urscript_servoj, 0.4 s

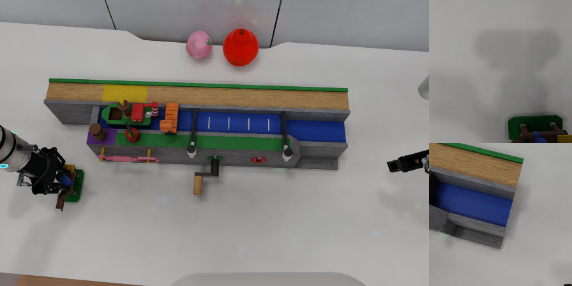R joints 54 46 -149 -105 86 53 33, 342 -275 170, 20 7 -98, 34 -94 0, 39. L joints -24 -73 115 71 103 73 82, 303 354 67, 1 -16 -99, 100 2 1, 26. Camera 112 40 771, 38 2 -93, 6 -100 0
servoj([0.9416, 0.8097, -2.6054, -1.8267, 1.4948, 0.9305, 0.5842]) # right
rq_move(93) # right
servoj([-0.4157, -1.2811, 2.0035, 1.2373, 1.7901, 1.2754, 1.4296]) # left
rq_move(150) # left

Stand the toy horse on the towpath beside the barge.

rq_move(90) # right
servoj([-0.4179, -1.2820, 2.0038, 1.2373, 1.7929, 1.2751, 1.4309]) # left
rq_move(235) # left
